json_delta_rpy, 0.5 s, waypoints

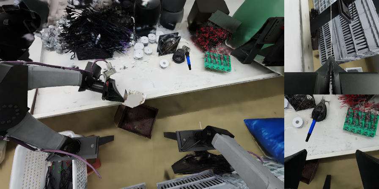R 270 -357 307, 85 -2 -53, -2 -100 0, 87. L 210 77 56, -27 -95 -13, -65 7 76, 0. Camera 56 -4 551, 33 -4 -94, -6 -100 2

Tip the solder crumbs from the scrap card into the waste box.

{"right": {"position": {"x": 0.1, "y": 0.0, "z": 0.3}, "rotation": {"roll": 0.0, "pitch": -0.1, "yaw": 0.0}}, "left": {"position": {"x": 13.4, "y": 0.8, "z": -0.1}, "rotation": {"roll": 3.3, "pitch": 6.1, "yaw": 3.6}}}
